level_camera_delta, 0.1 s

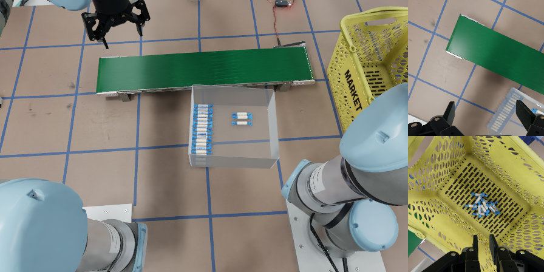R 561 583 489, 0 100 1, 71 0 -70, 21. L -210 554 503, -5 100 -2, 88 5 48, 89. Camera 897, -1 92 39, 100 1 0

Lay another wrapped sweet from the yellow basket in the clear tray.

R505511504500488500499 L500500500500500500501
